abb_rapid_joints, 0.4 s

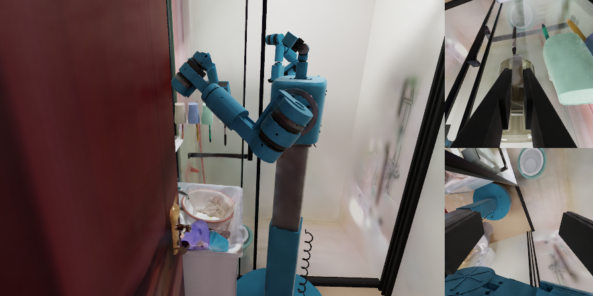R joints -124 -23 -5 115 -45 118 62, 184 -486 559, 0 5 -100, -3 -100 -5, 72. L joints -32 108 22 -51 32 -56 26, 430 -190 512, 6 -56 -83, 99 12 0, 10. Camera -120 1132 795, 35 -87 -34, -93 -37 0
T_ROB_R: MoveAbsJ [-124.0,-22.6,-4.7,115.3,-44.7,118.4,61.8], vmax, fine, tool0;
T_ROB_R: g_MoveTo 72.0;
T_ROB_L: MoveAbsJ [-31.9,107.7,22.0,-51.0,32.0,-56.4,26.3], vmax, fine, tool0;
T_ROB_L: g_MoveTo 10.0;

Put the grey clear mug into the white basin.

T_ROB_L: MoveAbsJ [-32.9,107.6,21.3,-49.8,31.3,-57.8,26.8], vmax, fine, tool0;
T_ROB_L: g_MoveTo 0.0;
